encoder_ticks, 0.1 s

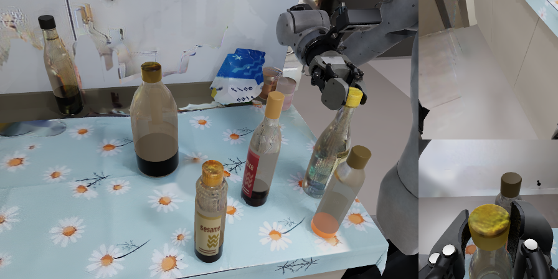R joints -72 -52 81 -133 -4 -39 58, 268 -18 243, 0 99 -12, 100 0 0, 34. L joints 95 -73 -148 -117 14 -50 -71, 356 451 180, 90 -36 -25, -37 -93 2, 121. Camera 633 402 546, -19 -74 -65, -98 20 6
1225,1451,2968,536,1998,1600,2711,34,3128,1218,361,717,2212,1485,1239,121

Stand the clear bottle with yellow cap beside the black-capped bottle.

1240,1454,2968,533,2012,1614,2716,0,3128,1218,361,717,2212,1485,1239,121
